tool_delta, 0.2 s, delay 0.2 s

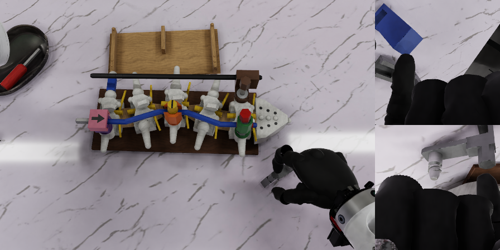R 152 637 134, -69 72 -1, -20 -20 -96, 28, tips -18 -123 208, -8 -156 201, -24 -125 103, -9 -127 94, 10 -120 89. L -490 618 321, -5 99 -15, -95 0 31, 29, tips -6 140 197, -1 170 190, -15 136 94, 0 135 82, 16 126 79. Camera 700, -2 93 36, 100 2 0

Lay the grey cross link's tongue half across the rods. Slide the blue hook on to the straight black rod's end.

R503485520501500501498t499501500i500500500 L510525518501501499504t500500500i500500500
